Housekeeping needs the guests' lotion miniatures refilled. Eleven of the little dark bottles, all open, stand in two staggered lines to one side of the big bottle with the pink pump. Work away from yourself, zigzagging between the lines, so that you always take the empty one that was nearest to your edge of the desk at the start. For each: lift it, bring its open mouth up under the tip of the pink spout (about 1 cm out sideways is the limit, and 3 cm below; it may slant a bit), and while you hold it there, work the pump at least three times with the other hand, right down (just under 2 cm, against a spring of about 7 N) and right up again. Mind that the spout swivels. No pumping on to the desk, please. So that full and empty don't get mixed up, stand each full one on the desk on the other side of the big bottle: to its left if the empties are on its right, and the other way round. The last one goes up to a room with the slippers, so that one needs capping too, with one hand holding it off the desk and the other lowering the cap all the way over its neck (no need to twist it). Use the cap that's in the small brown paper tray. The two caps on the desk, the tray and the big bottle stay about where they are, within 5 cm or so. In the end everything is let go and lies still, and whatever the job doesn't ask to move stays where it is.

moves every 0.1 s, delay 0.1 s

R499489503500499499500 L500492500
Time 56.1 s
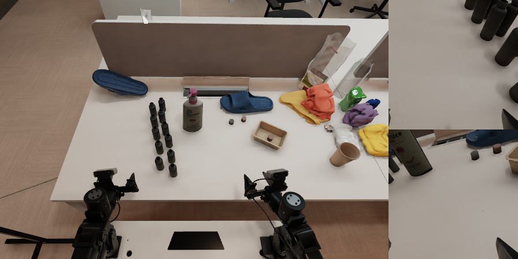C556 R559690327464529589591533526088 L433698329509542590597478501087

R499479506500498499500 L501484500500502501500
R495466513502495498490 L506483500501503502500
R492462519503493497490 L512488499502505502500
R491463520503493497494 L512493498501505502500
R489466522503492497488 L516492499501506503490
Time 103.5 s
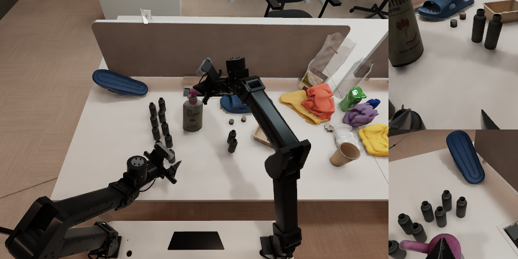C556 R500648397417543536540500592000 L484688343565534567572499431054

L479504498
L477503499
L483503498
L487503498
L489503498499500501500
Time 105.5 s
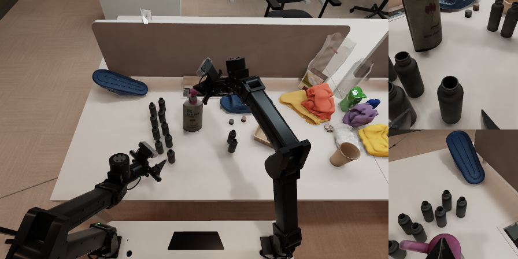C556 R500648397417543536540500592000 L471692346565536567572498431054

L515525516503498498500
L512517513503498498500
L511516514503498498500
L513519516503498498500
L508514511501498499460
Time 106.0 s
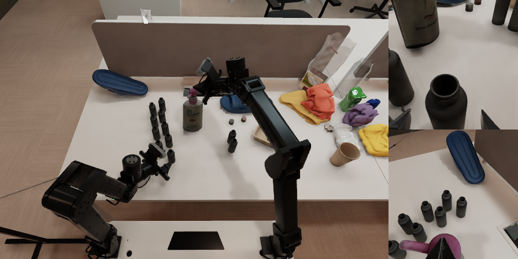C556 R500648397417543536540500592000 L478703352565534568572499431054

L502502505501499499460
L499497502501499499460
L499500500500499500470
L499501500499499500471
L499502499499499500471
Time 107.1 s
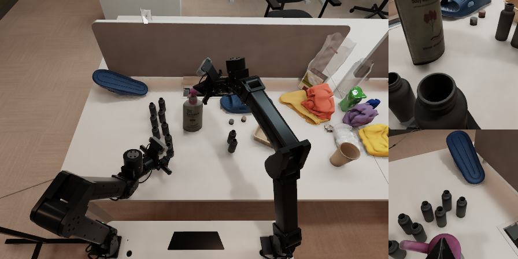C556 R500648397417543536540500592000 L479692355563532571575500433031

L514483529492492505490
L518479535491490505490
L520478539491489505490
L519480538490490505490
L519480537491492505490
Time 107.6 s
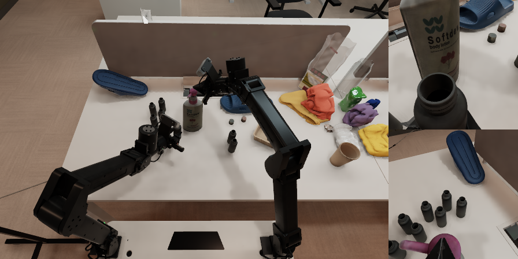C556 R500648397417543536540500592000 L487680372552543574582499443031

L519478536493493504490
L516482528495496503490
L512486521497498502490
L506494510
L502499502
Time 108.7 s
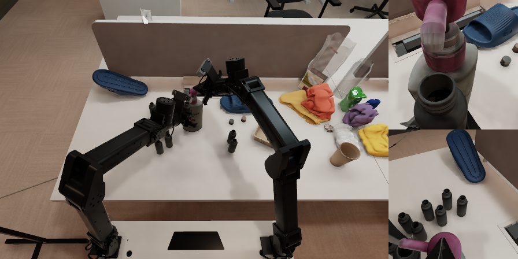C556 R500650397417544535540501592000 L495671387544551574586499450031

R507542503493505493500
R509556503489507491500
R511560503488508490500
R511550503489507491500
R511544502489507491500
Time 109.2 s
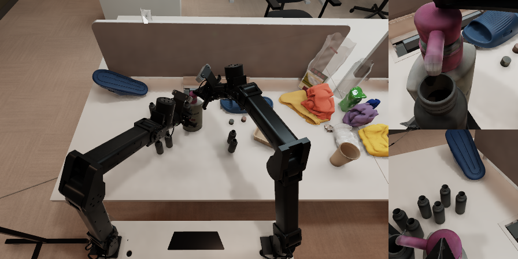C556 R500655398417543537540499592000 L495671387544551574586499450031

R508521500491505493500
R505499499494502496500
R502489498498500499500
R499483497501498501500
R502511499495501498500
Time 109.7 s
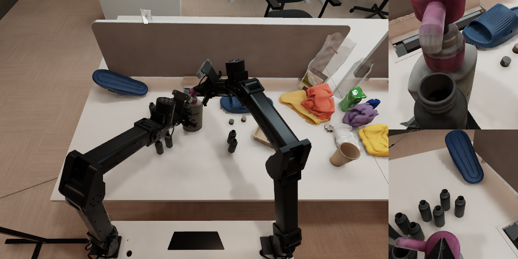C556 R500650398418543537540499592000 L495671387544550574586499450031

R505528501493503496500
R506533502493504495500
R507542502492505493500
R509557502489507491500
R510561502487507490500
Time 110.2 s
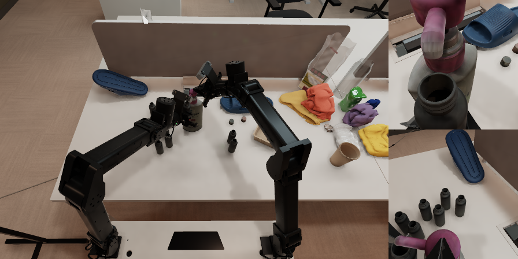C556 R500652398417543537540499592000 L495671387544550574586499450031

R510550502488507491500
R511544501488507491500
R508521499491504494500
R505499498494502496500
R502489497497500499500
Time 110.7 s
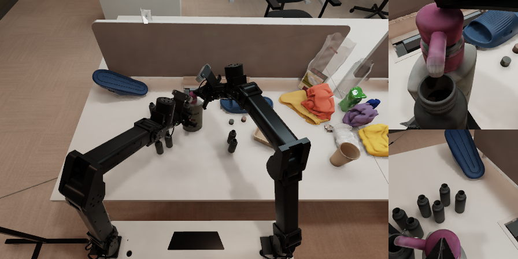C556 R500654398418544536540499591000 L495671387544550574586499450030

R499482497501498501500
R502512499496501498500
R504528501494503496500
R505531502494504495500
R507542502491505493500
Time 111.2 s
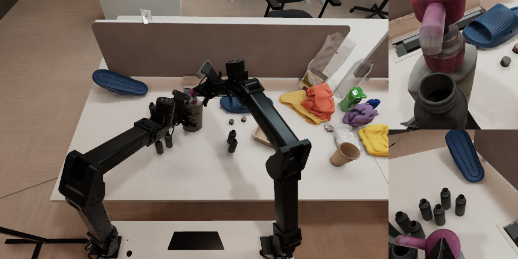C556 R500650397418543537540499592000 L495671387544550574586499450030

R509557502488506491500
R510561502487507490500
R510551502488507491500
R510544501488507491500
R508521499491504494500
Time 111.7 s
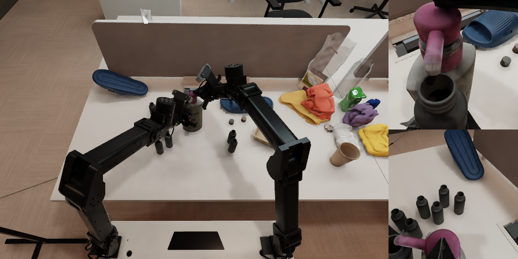C556 R500655398418543537540498592000 L495671387544550574586499450030

R504499498494502496500
R501486497498500499500
R499477497501498502500
R499492497
R499496498
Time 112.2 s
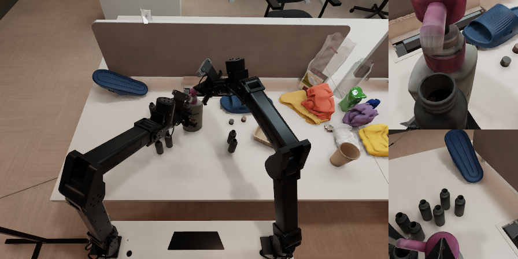C556 R500648397418543537540499592000 L495671387544550574586499450030

R500503499
R501503500
R501503500
R500503500
R500503500
R501503500
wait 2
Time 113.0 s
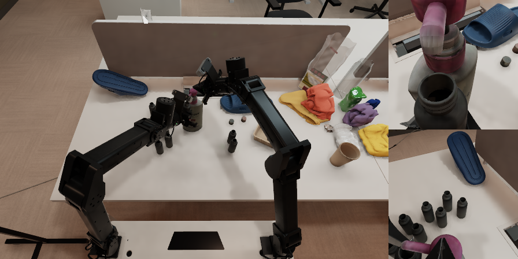C556 R500648397417543536539500592000 L495671387544550574586499450030

hold
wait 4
L495504491
L489507482
L488509476501502499490
L491506475503503498490
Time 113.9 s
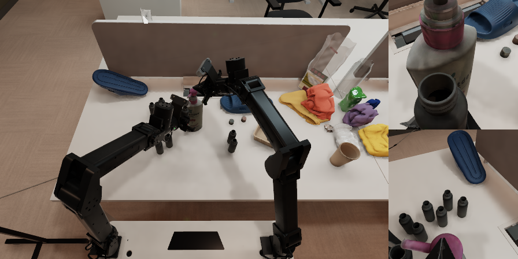C556 R500648397417544535539500592000 L492674382544552573586498450030

L509508483504505497490
L525510490505506497490
L536512494505508497490
L536515496505507497490
L535515498505507497490
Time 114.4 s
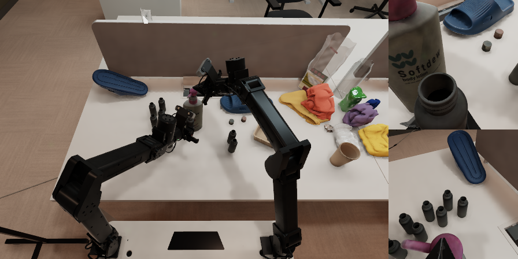C556 R500648397417544535539500592000 L500680376551547572582498443030

L522508499504505498490
L522507501504505498490
L528509502505506497490
L536515500505508496490
L525508499504506497490
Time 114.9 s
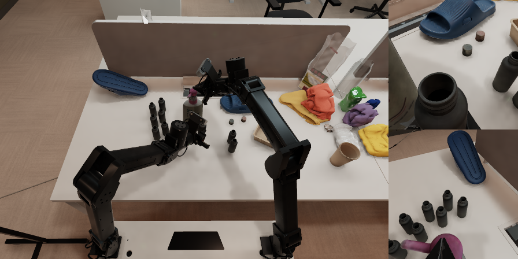C556 R500648397417543535539500592000 L513688376559542569577498436030

L524506502504506497490
L528509504505506497490
L534517502505508497490
L523512500503506498490
L520512503503505497490
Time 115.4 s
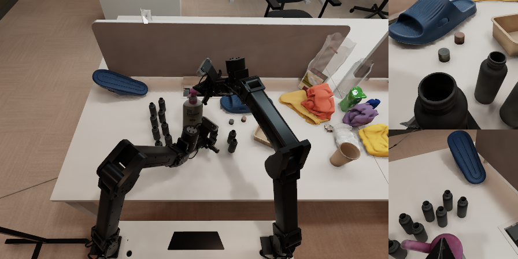C556 R500648397417543535539500592000 L526696377566538565571499429030

L522516506504504497490
L522520503503505498490
L516518501502504498490
L511512504503503498490
L506506503502501498490
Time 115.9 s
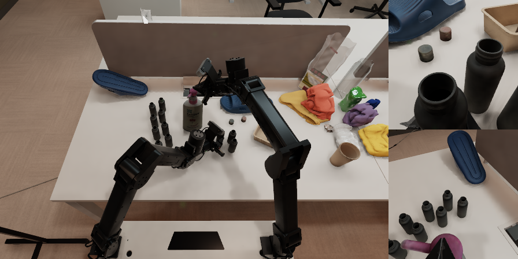C556 R500648397417543535539500592000 L534705379570535562567499426030

L503502500
L500502499500501500525
L500501499500501500525
L500501499500501500521
L500500499500501500505
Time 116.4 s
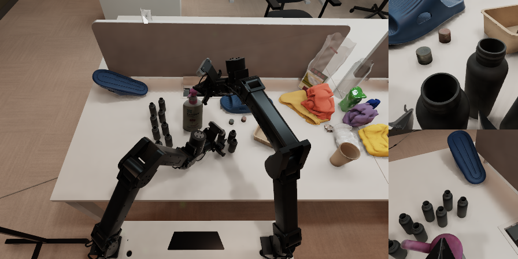C556 R500648397417543535539500592000 L535706380571533563567499425052

L492494493
L483488487500499501500
L475480484
L471476485
L469479485502498500500
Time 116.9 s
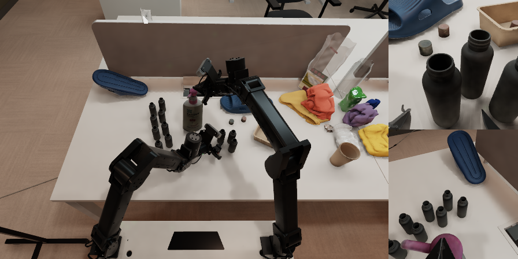C556 R500648397417543535539500592000 L529703374570535562567498425054

L468482485501497500500
L467484485
L465485486501497499500
L479490492
L479490492502499499500
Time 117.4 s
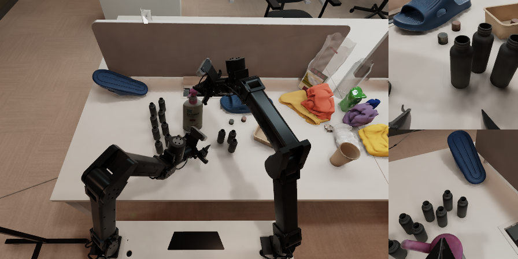C556 R500648397417543535539500592000 L514696366567535565570499428054

L472491488501498500500
L466488485
L478491492
L477495491500499500500
L471497488500499501500
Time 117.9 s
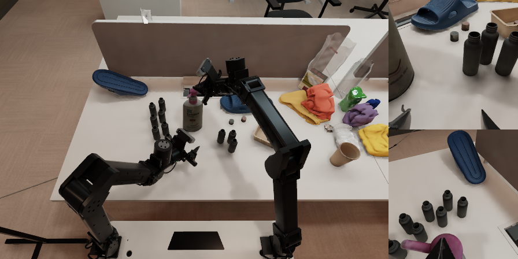C556 R500648397417543535539500592000 L502692361566534567572499430054

L465495486500498501500
L477496492
L477498493
L470499491500499501500
L462499490
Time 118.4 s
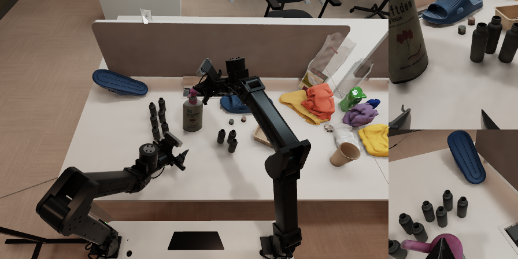C556 R500648397417543535539500592000 L490690356564534569574499432054

L476500493
L477501493499500501500
L470502493499499501500
L462502494499498501500
L477503495
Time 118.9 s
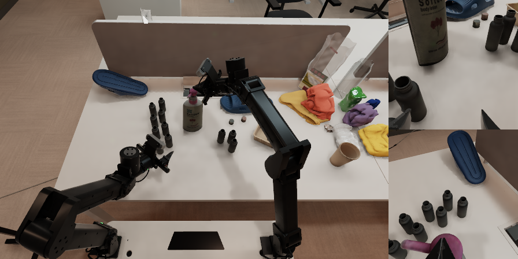C556 R500648397417543535539500592000 L474689353561534572577499436054

L481502495499500501500
L479502496
L477503498
L483504497499500501500
L487503497
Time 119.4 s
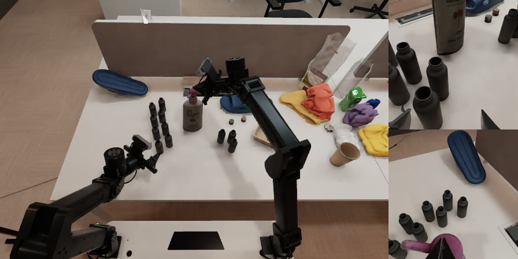C556 R500648397417543535539500592000 L463689353559535573578498438054

L490502497
L493502499
L494502502
L495502504500500501500
L496500505
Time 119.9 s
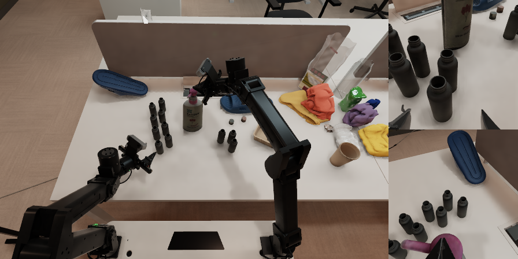C556 R500648397417543535539500592000 L459689353558536573579498438054

L495500505
L496500504
hold
hold
hold
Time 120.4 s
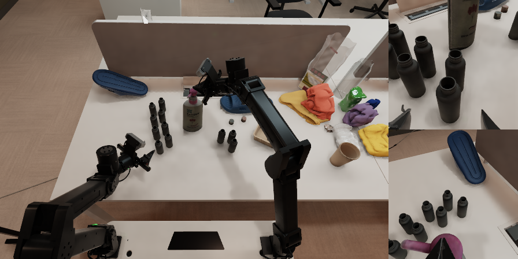C556 R500648397417543535539500592000 L457689355558536573579499439054

hold
L504508505501500499500
L508516510
L511522516503499498500
L514524519504499498500
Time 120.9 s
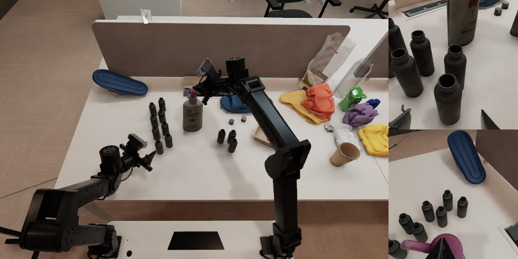C556 R500648397417543535539500592000 L459694357558536573578498438054

L511518516504498498500
L510515516504498499500
L510516518503498499500
L506511512502498499460
L501501506502498499460
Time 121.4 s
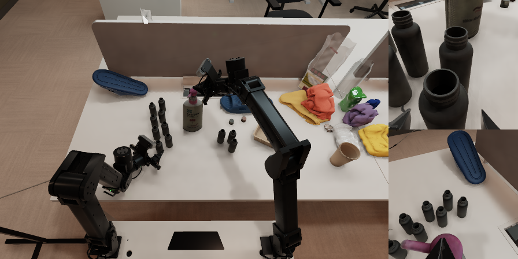C556 R500648397417543535539500592000 L465706364559534574578499438048

L499496502502499499460
L500498501501499500471
L500499501500499500471
L499499500500499500471
L499487499
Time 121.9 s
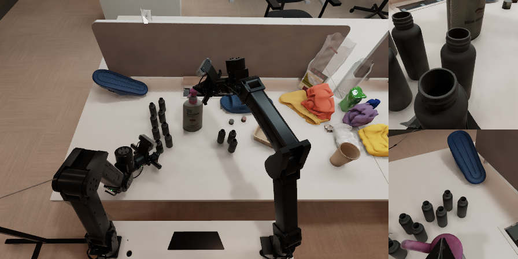C556 R500648397417543535539500592000 L465706365558533574579499438030

L500474498499499500490
L504464496496498502490
L508462494493497504490
L514464493490496505490
L519469492488496506490
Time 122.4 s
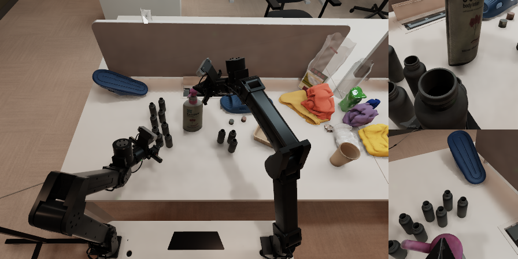C556 R500648397417543535539500592000 L467689365556535575580500440030

L524481501489495505490
L526491511492495503490
L520498513494495502490
L519496516496495501490
L523493521497495501490
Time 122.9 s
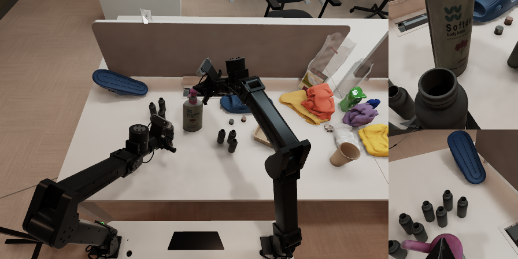C556 R500648397417543535539500592000 L479680368550545574583498445030

L526493524497496501490
L523491524497497501490
L518490521498497501490
L515490517498497501490
L512493514
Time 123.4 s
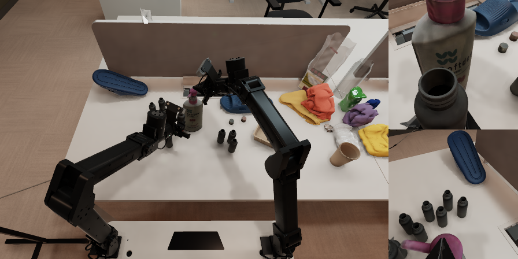C556 R500648397417543535539500592000 L490676379546548575586498449030

L508496510
L508492513
L512486517
L508489512
L503497503
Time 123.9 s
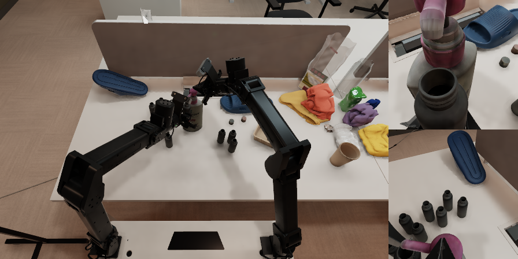C556 R500648397417543535539500592000 L495671387545549575586497450030

hold
hold
hold
hold
R502514501498502498500
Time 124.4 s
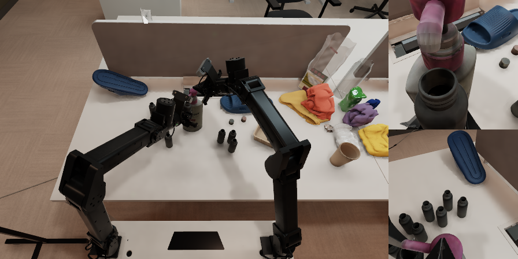C556 R500648397417543535539500592000 L495671387545550574586497450030

R504530503495504496500
R506534505494505494500
R508543504492506493500
R510557504489507491500
R511561504487508490500
